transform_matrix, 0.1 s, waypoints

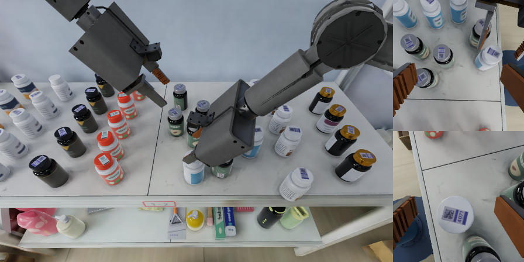R 425 9 133, 14 56 -82, 97 -25 0, 63. L 497 73 226, 2 -57 -82, -100 -3 0, 66. Base. Head 0 49. Camera 185 1 453, 66 0 -75, 1 -100 0
right matrix: 0.206 0.968 0.140 0.425 0.791 -0.249 0.559 0.009 0.576 -0.004 -0.817 0.133; gripper: 0.063
left matrix: 0.026 -1.000 0.018 0.497 -0.818 -0.031 -0.574 0.073 0.575 0.000 -0.818 0.226; gripper: 0.066
base: 0.000 0.000 0.000
head: 0.000 0.851

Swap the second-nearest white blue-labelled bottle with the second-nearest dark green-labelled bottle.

right matrix: 0.205 0.969 0.140 0.431 0.792 -0.248 0.558 -0.002 0.575 -0.003 -0.818 0.134; gripper: 0.061
left matrix: 0.106 -0.991 0.077 0.501 -0.796 -0.131 -0.591 0.063 0.596 0.001 -0.803 0.217
base: -0.001 0.000 0.001
head: 0.000 0.847
